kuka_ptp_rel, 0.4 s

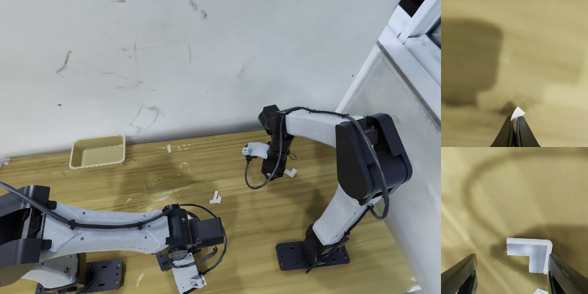R joints 14 101 60 -54 0 -54, 264 -246 25, -9 -2 -100, 92 -38 -8, 55. L joints -82 95 52 -50 0 75, 33 64 24, -1 6 -100, -38 92 6, 4. Camera -79 3 729, 54 -11 -84, -10 -99 6

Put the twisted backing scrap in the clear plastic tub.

R: PTP_REL {A1 17.63, A2 -2.51, A3 1.60, A4 -3.48, A5 -0.47, A6 35.93}
R: GRIP(50.4)
L: PTP_REL {A1 19.55, A2 -12.40, A3 -4.46, A4 -4.34, A5 -2.35, A6 2.59}
L: GRIP(0.0)
